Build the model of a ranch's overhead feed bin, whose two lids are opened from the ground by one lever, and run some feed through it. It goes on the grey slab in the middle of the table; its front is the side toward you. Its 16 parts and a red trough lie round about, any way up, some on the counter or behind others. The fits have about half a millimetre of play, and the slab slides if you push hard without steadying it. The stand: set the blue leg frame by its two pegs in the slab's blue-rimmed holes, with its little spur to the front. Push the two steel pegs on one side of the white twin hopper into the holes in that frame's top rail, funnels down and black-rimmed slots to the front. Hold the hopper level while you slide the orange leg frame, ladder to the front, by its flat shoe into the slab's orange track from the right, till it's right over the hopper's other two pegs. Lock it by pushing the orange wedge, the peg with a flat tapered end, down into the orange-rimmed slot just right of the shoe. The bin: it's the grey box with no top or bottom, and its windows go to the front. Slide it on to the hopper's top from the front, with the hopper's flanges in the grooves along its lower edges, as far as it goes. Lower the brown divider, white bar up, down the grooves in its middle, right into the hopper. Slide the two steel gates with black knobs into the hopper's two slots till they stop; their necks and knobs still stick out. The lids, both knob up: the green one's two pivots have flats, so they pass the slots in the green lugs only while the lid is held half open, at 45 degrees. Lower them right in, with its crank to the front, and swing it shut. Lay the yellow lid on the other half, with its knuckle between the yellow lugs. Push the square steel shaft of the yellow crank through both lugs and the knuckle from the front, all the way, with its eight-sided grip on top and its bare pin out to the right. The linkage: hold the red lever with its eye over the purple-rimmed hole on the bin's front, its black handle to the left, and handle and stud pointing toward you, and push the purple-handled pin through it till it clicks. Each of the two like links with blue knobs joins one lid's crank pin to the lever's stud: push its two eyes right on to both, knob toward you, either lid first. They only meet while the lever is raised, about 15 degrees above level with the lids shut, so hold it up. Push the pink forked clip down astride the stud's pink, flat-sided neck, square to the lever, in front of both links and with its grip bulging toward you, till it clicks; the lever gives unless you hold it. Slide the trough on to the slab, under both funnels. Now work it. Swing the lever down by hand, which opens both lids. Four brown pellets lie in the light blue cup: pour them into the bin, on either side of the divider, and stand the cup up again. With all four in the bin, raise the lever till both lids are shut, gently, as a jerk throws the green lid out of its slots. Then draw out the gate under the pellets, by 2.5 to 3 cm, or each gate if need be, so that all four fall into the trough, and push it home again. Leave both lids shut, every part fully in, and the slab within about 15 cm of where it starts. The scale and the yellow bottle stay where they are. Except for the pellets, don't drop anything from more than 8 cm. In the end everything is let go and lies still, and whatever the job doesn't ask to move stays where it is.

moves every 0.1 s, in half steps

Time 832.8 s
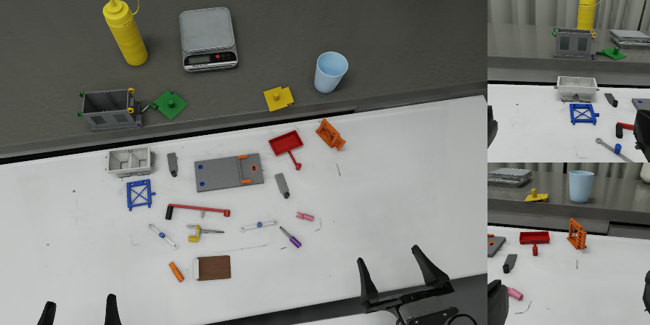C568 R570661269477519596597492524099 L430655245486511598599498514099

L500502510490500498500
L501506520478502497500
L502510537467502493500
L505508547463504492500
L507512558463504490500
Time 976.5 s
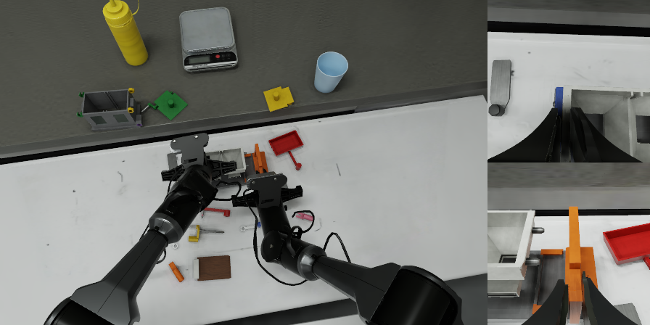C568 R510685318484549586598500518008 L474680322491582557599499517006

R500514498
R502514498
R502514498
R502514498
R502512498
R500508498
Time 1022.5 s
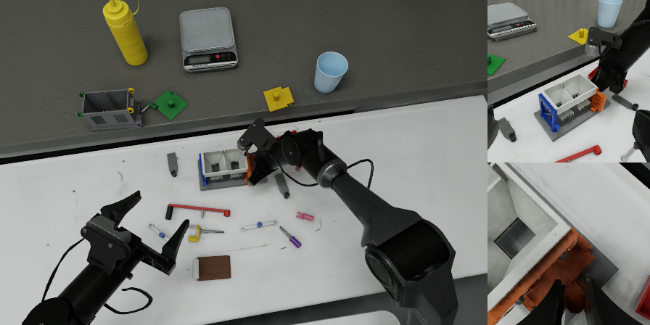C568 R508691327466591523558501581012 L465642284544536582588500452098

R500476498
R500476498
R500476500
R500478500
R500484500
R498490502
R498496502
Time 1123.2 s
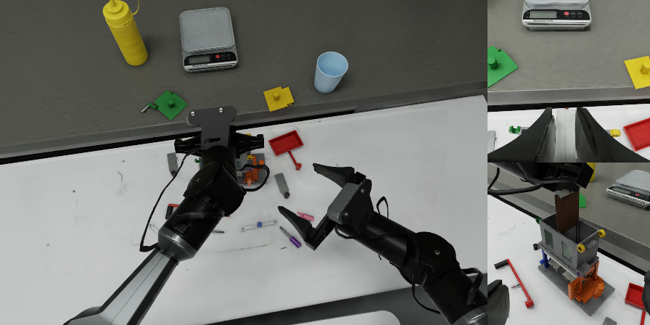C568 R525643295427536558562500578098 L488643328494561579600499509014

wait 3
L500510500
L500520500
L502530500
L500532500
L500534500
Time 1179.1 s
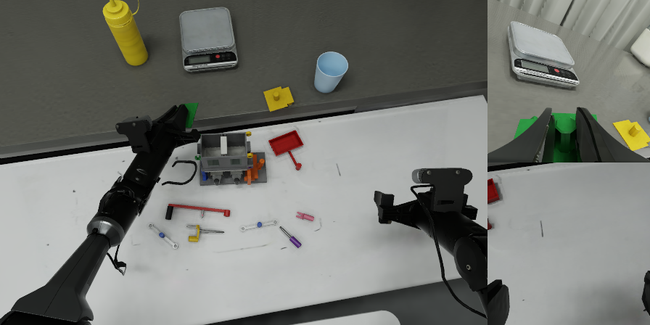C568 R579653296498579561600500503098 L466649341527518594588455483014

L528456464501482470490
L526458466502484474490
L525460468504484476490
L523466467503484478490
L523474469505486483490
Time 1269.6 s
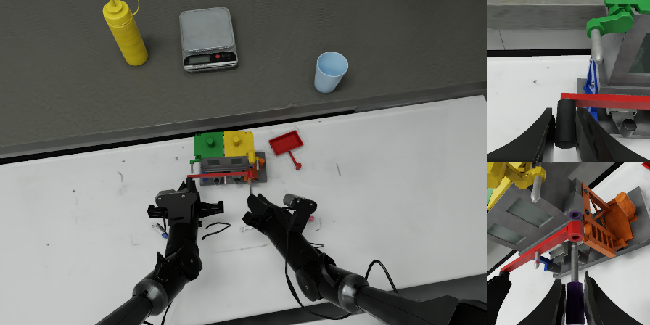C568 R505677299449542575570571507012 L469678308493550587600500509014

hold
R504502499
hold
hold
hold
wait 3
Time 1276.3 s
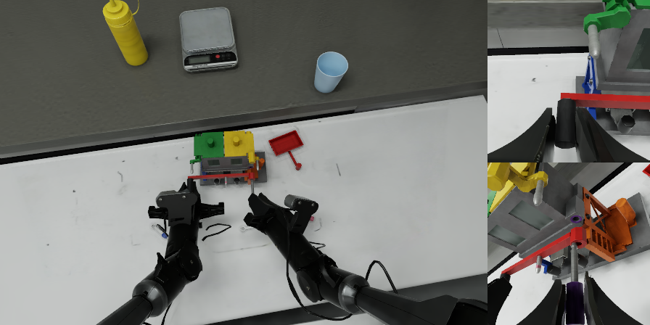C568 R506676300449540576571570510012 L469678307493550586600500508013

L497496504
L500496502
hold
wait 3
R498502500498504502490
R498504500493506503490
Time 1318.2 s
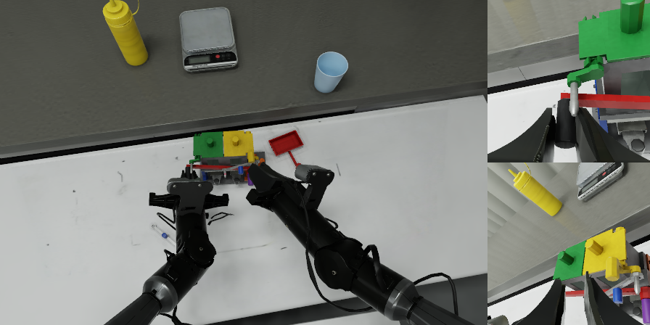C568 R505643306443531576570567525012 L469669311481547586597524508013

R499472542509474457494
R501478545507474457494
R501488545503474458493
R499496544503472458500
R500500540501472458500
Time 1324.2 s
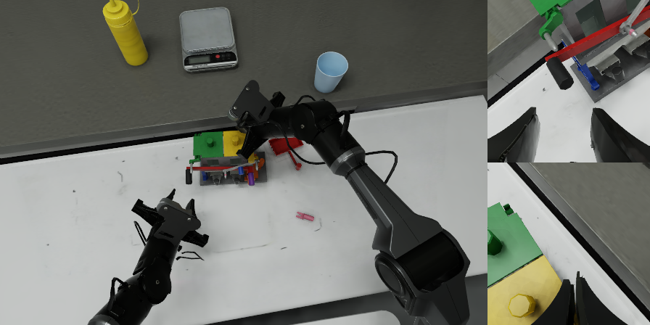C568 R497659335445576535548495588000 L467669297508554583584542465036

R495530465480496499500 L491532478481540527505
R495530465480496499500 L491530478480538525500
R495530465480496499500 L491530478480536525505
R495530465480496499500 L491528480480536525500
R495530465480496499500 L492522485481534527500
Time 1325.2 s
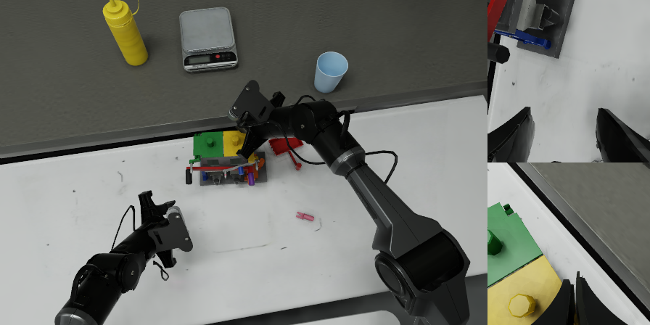C568 R497659335445576535548495588000 L463675289520578559527553420044

R495530465480496499500 L494526487479528527500
R495530465480496499500 L496528485477528529500
R495530465480496499500 L496530485477528531500
R495530465480496499500 L496528485477526531500
R495530465480496499500 L497530483477526531500
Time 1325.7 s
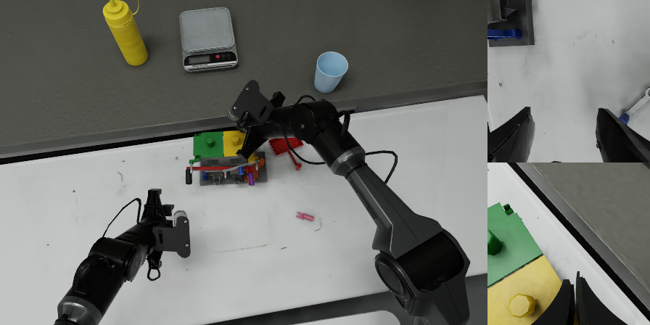C568 R497659335445576535548495588000 L460677287511587547497548412044

R495530465480496499500 L499530482475526530500
R495530465480496499500 L499530480475526532500
R495530465480496499500 L500530478474526534500
R495530465480496499500 L498532475474526534500
R495530465480496499500 L494532475474526536500
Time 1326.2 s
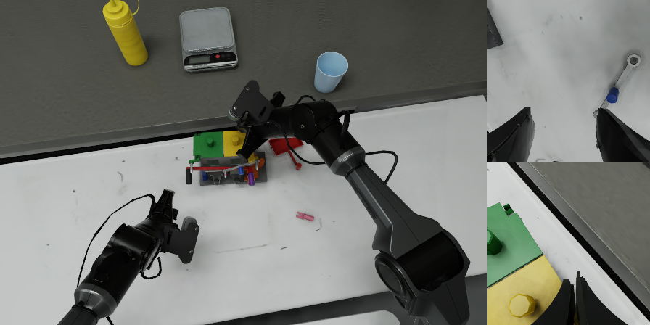C568 R497659335445576535548495588000 L458679285497593537470535411044

R495530465480496499500 L492532472474524536500
R495530465480496499500 L491532470474524538500
R495530465480496499500 L494528475477514527500
R495530465480496499500 L492528474477512527500
R495530465480496499500 L490528472477514529500
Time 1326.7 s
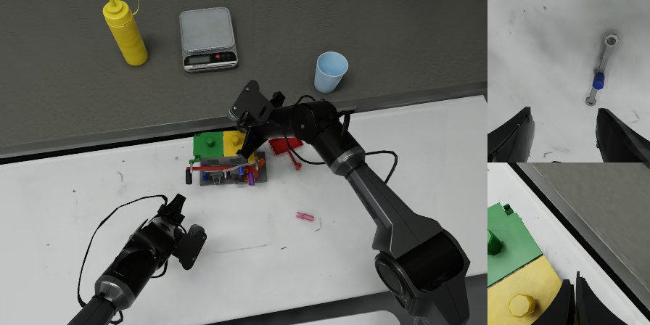C568 R497659335445576535548495588000 L457681284483593532452520415044

R495530465480496499500 L489526470477512527500
R495530465480496499500 L487526470477512529500
R495530465480496499500 L485526469477512531500
R495530465480496499500 L486524471478508523500
R495530465480496499500 L488522474481502515500
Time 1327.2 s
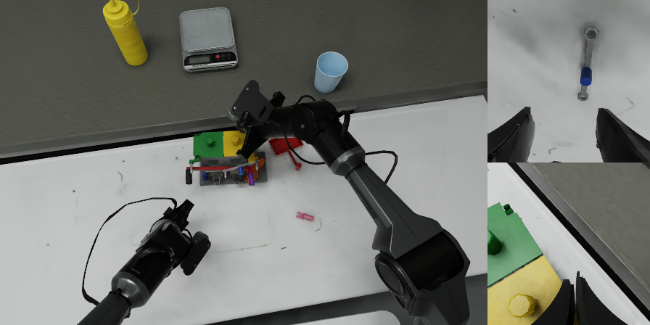C568 R497659335445576535548495588000 L456683282474592529442509419044

R495530465480496499500 L490518476484498510500
R495530465480496499500 L490518476484498510500
R495530465480496499500 L490518476484498510500
R495530465480496499500 L490516476484498510500
R495530465480496499500 L491514480489496506500
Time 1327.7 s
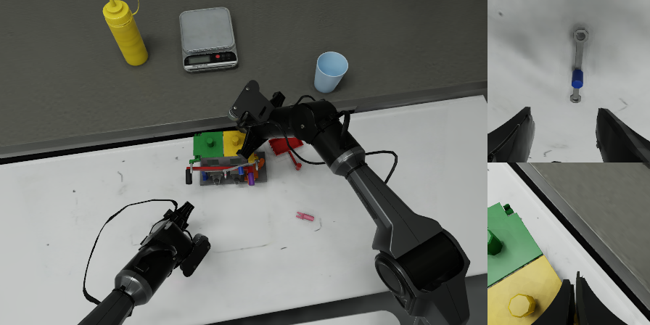C568 R497659335445576535548495588000 L455684281471592526441504419044

R495530465480496499500 L494508487491498505500
R495530465480496499500 L497504491
R495530465480496499500 L499502494
R495530465480496499500
R495530465480496499500
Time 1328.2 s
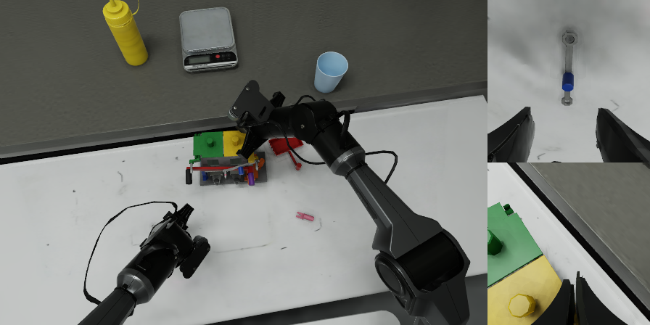C568 R497659335445576535548495588000 L455685279469592523442501419044

R495530465480496499500
R495530465480496499500
R495530465480496499500 L495516503500500500486
R495530465480496499500 L489532506500500500486
R495530465480496499500 L487544508502500500493
R495530465480496499500 L484546510
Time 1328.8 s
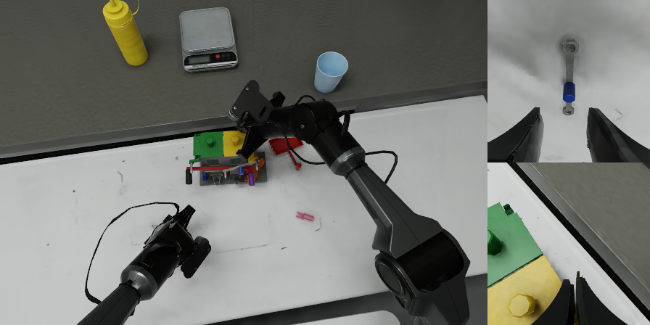C568 R497659335445576535548495588000 L455689280469593522440500420031

R495530465480496499500 L485534508
R495530465480496499500 L487528508
R495530465480496499500 L487526506
R495530465480496499500 L485526504
R495530465480496499500 L488520502
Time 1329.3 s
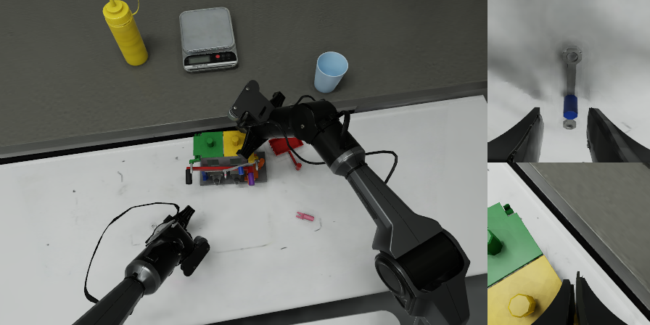C568 R497659335445576535548495588000 L453695281469592523440500420031

R495530465480496499500 L488518502
R495530465480496499500 L488518502
R495530465480496499500 L488518502
R495530465480496499500 L488518502
R495530465480496499500 L488516502
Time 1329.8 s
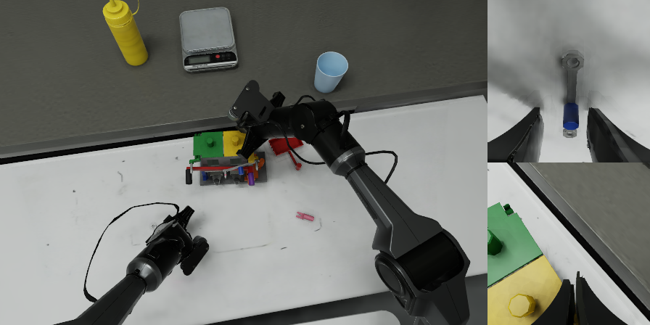C568 R497659335445576535548495588000 L453697282469592523440500420031

R495530465480496499500 L490512500
R495530465480496499500 L490508498
R495530465480496499500 L490506498
R495530465480496499500 L490504498
R495530465480496499500 L492504499
R495530465480496499500 L492504499
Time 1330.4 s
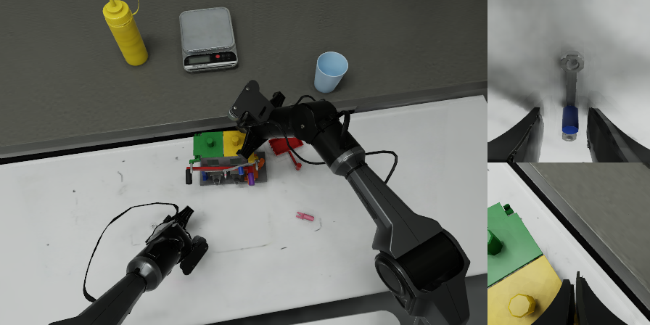C568 R497659335445576535548495588000 L452698282469592523440500420031

R495530465480496499500 L492504499
R495530465480496499500 L496502499
R495530465480496499500
R495530465480496499500
R495530465480496499500
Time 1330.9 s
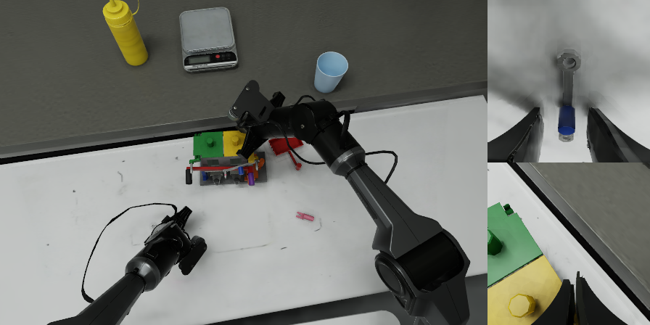C568 R497659335445576535548495588000 L451699282469592523441501419031

R495530465480496499500 L500500500500500500469
R495530465480496499500 L500500500500500500469
R495530465480496499500 L500500500500500500484
R495530465480496499500 L500500500500500500490
R495530465480496499500 L500500500500500500490
R495530465480496499500 L500500500500500500490
R495530465480496499500
R495530465480496499500
R495530465480496499500
R495530465480496499500
R495530465480496499500
R495530465480496499500
R495530465480496499500
R495530465480496499500
R495530465480496499500 L500488500
R495530465480496499500 L500478500
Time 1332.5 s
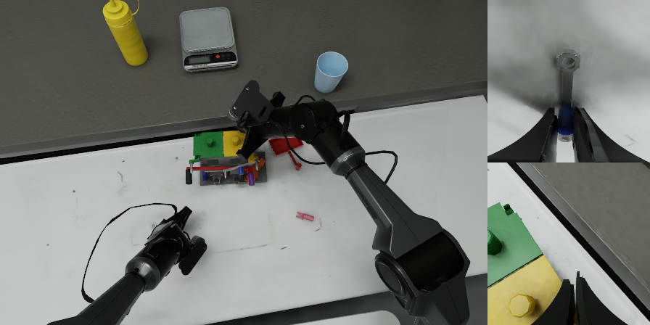C568 R497659335445576535548495588000 L451699282469592523441501419010

R495530465480496499500 L500464500500500498490
R495530465480496499500 L502452502503498496490
R495530465480496499500 L509456508510490487490
R495530465480496499500 L517464511515482480490
R495530465480496499500 L522472514521474473490
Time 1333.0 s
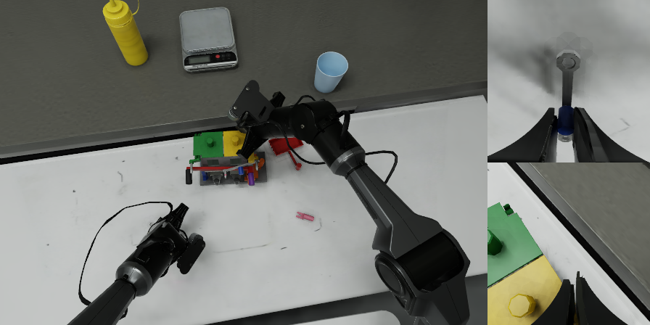C568 R497659335445576535548495588000 L452693282473593525446507416010

R495530465480496499500 L526476516523470469490
R495530465480496499500 L524480514523468467490
R495530465480496499500 L524480514524468465490
R495530465480496499500 L524480516522468463490
R495530465480496499500 L526480516522468463490
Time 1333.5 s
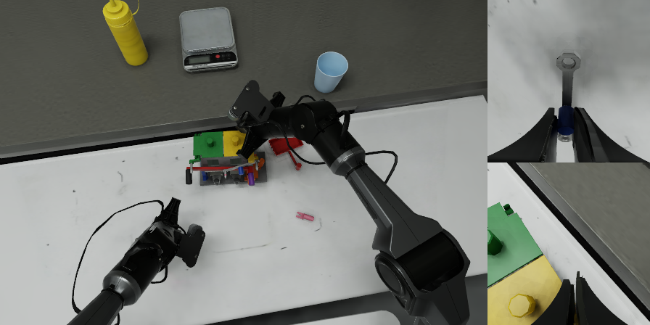C568 R497659335445576535548495588000 L455690284484593533468527409010

R495530465480496499500 L527480519522468461490
R495530465480496499500 L527480519522466461490
R495530465480496499500 L527480521522466461490
R495530465480496499500 L527478521523466459490
R495530465480496499500 L527476521521466459490
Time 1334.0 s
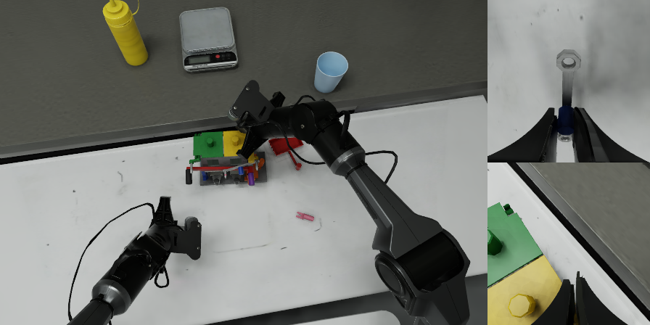C568 R497659335445576535548495588000 L458689285494591541496541409010

R495530465480496499500 L529476523521466459490
R495530465480496499500 L529474523521466457490
R495530465480496499500 L528474525521466457490
R495530465480496499500 L528472525521466457490
R495530465480496499500 L530470527521466455490
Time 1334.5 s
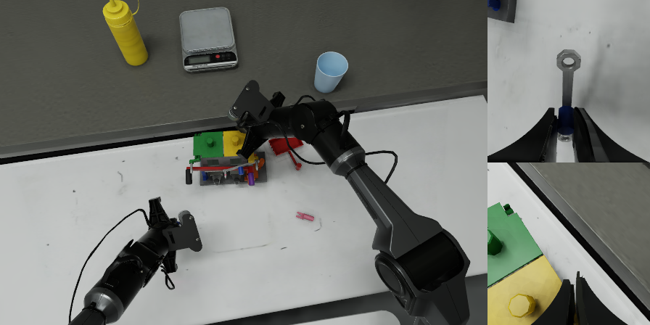C568 R497659335445576535548495588000 L460688286504588548527545415010

R495530465480496499500 L530470527521466455490
R495530465480496499500 L528468529521466455490
R495530465480496499500 L528466529522466453490
R495530465480496499500 L527464531522466453490
R495530465480496499500 L527464531522466453490
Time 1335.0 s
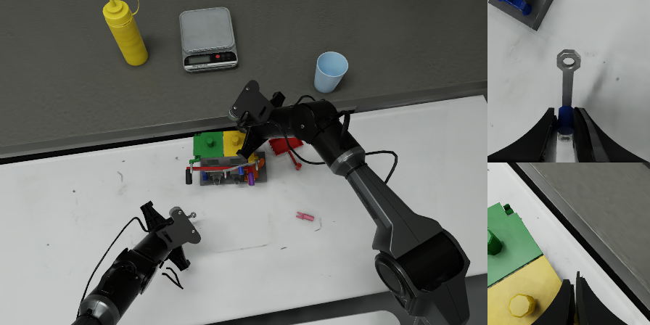C568 R497659335445576535548495588000 L463687287512583555555540427010

R495530465480496499500 L527462533522466453490
R495530465480496499500 L527460533522466451490
R495530465480496499500 L529458533522468451490
R495530465480496499500 L529458533522468451490
R495530465480496499500 L527456533522468451490
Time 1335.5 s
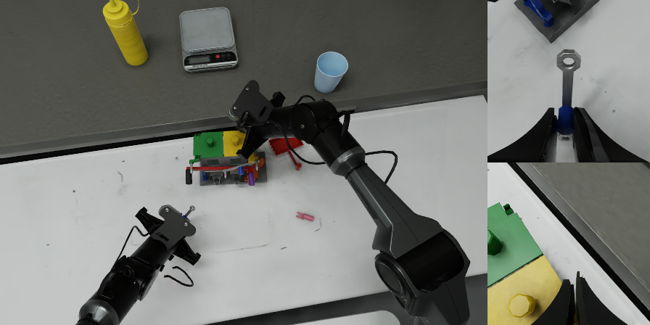C568 R497659335445576535548495588000 L465686289518576562579527445010

R495530465480496499500 L527454533522468451490
R495530465480496499500 L529454533522468449490
R495530465480496499500 L529452533522470449490
R495530465480496499500 L529452535522470449490
R495530465480496499500 L529454533522472449490
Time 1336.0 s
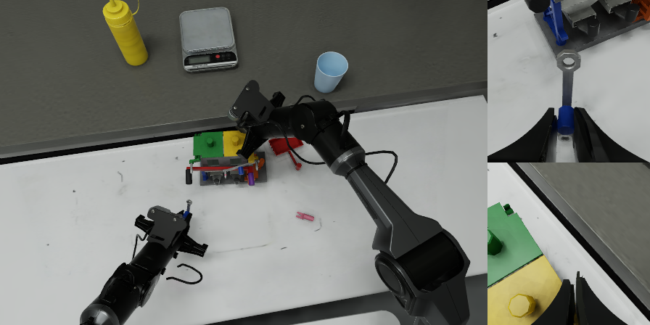C568 R497659335445576535548495588000 L468683291523568570593505465010

R495530465480496499500 L529454533522472451490
R495530465480496499500 L527456533520472449490
R495530465480496499500 L527456533520472449490
R495530465480496499500 L527454533520472449490
R495530465480496499500 L525452532522474449490
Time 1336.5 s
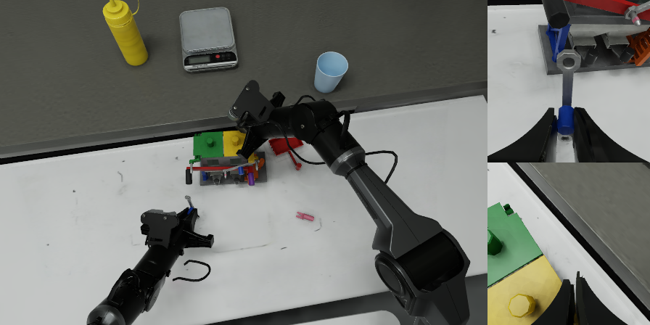C568 R497659335445576535548495588000 L471682292526560576597481482010

R495530465480496499500 L525450532522474449490
R495530465480496499500 L523450532522474449490
R495530465480496499500 L525448532522474449490
R495530465480496499500 L523448534522476449490
R495530465480496499500 L523446534525476447490
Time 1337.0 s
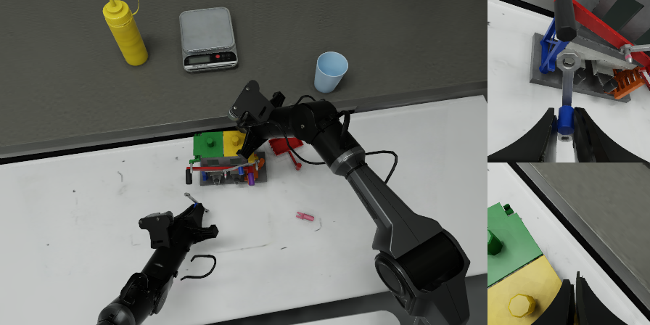C568 R497659335445576535548495588000 L475680295528549583588452499010

R495530465480496499500 L523444532525478447490
R495530465480496499500 L523440532527478448490
R495530465480496499500 L523438532527478448490
R495530465480496499500 L523436532527480448490
R495530465480496499500 L523434532529480448490
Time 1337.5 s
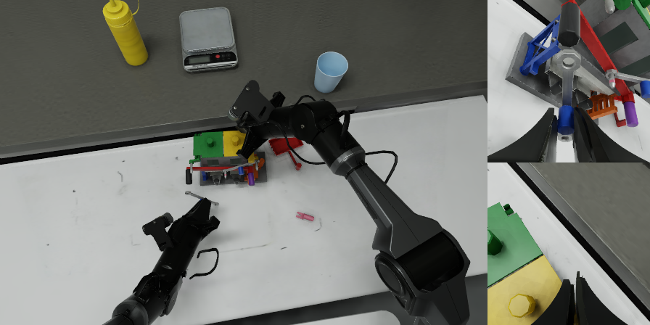C568 R497659335445576535548495588000 L479678297528538588569428509010

R495530465480496499500 L523430532530482452490
R495530465480496499500 L523428534531486456490
R495530465480496499500 L519428533530488464490
R495530465480496499500 L515432531529490472490
R495530465480496499500 L511436532527492480490
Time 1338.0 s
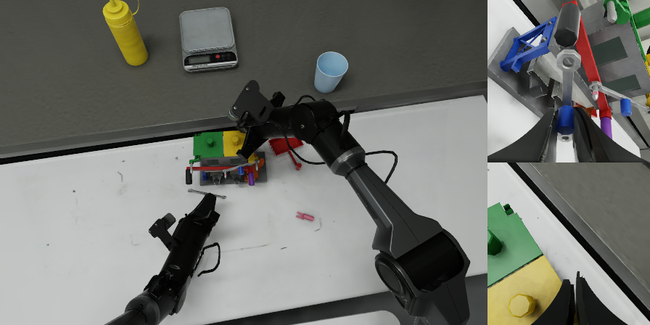C568 R497659335445576535548495588000 L482676300528530591553416512010

R495530465480496499500 L507440533527494486490
R495530465480496499500 L504442537526496490490
R495530465480496499500 L501442533526496492490
R495530465480496499500 L501440529526496492490
R495530465480496499500 L502440525526496492490
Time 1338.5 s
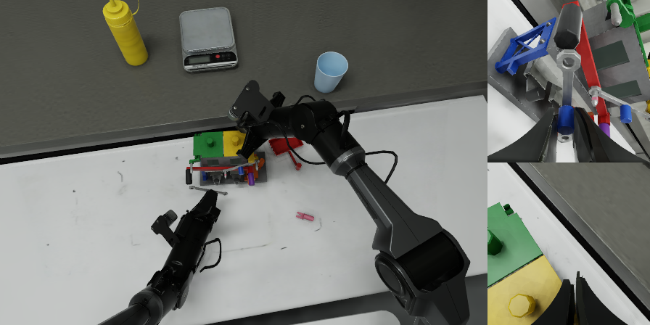C568 R497659335445576535548495588000 L482677302527529592550414512010

R495530465480496499500 L502440523526496492490
R495530465480496499500 L502440523525496494490
R495530465480496499500 L503438521525496494490
R495530465480496499500 L501446518523498494490
R495530465480496499500 L498458512517498497490
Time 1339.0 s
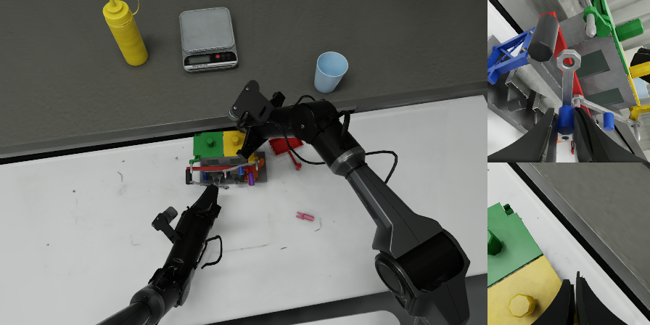C568 R497659335445576535548495588000 L483672304527522594548413507010

R495530465480496499500 L499470506512498498490
R495530465480496499500 L497482504508498499490
R495530465480496499500 L500488502
R495530465480496499500 L500492500
R495530465480496499500 L500496500
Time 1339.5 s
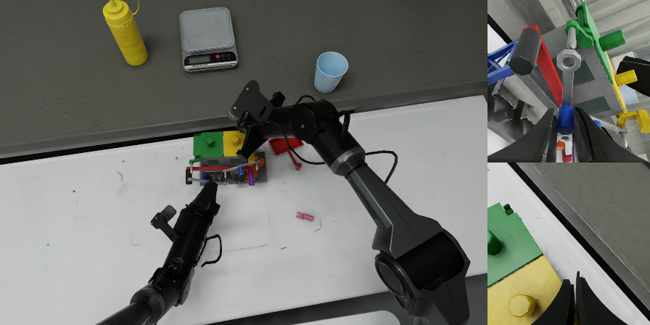C568 R497659335445576535548495588000 L483670305526518595548412503010

R495530465480496499500
R495530465480496499500
R495530465480496499500
R495530465480496499500
R495530465480496499500 L500502502497502504490
R495530465480496499500 L501504504496504510490
R495530465480496499500 L501506506497504508490
R495530465480496499500 L501508508497504506490
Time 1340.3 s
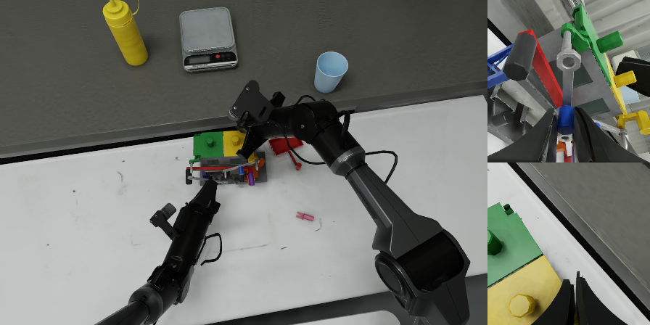C568 R497659335445576535548495588000 L482669306527519595549413503010

R495530465480496499500 L503506509
R495530465480496499500 L503506509
R495530465480496499500 L501510506
R495530465480496499500 L502512502
R495530465480496499500 L502514500
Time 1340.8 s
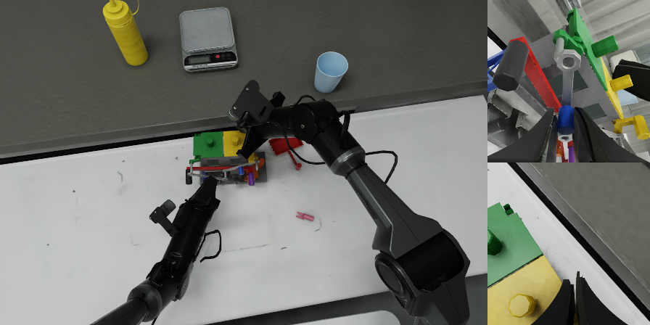C568 R497659335445576535548495588000 L482668307527518595550413502010

R495530465480496499500 L502514500
R495530465480496499500 L502514500
R495530465480496499500 L502512500
R495530465480496499500 L500510500
R495530465480496499500 L500506500
